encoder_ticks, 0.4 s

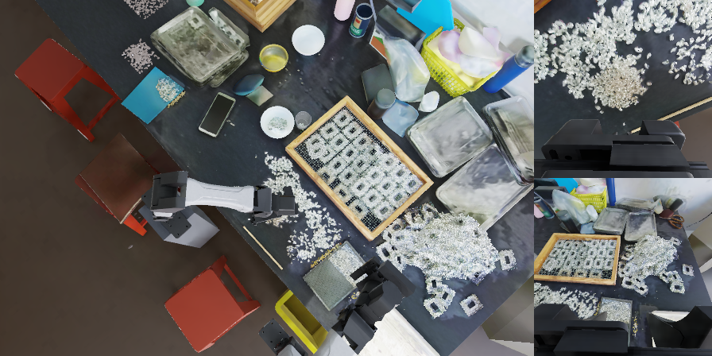R joints 1 72 71 -41 0 -1, 336 -300 215, 74 2 -67, 3 -100 1, 74. L joints -45 105 78 -60 0 -15, 209 84 56, 4 -3 -100, -49 -87 1, 18. Camera 141 -60 1320, 15 16 -98, 73 -68 0
2059,2870,2851,1584,2044,2036,74,1539,3247,2936,1367,2043,1875,18

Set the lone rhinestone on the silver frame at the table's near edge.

2059,2870,2851,1584,2044,2036,74,1531,3271,2912,1369,2045,1849,18
